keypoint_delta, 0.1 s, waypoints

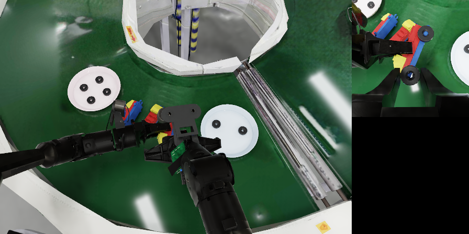R -11 566 206, -24 80 54, 97 14 21, 27. L -30 616 256, 95 15 27, -19 97 13, 31. Camera 748, -1 90 43, 100 1 0

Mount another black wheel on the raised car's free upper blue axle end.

R498511506525504504473496492 L500500499506469498494530506
